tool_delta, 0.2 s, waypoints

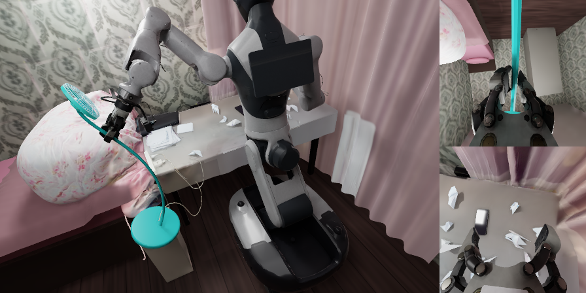R 216 682 1595, -37 59 72, 88 -2 47, 121. L -440 404 621, -60 68 -42, 47 -12 -87, 13. Camera 915, -9 62 78, 99 14 0

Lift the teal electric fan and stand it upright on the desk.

L491492492503500503487
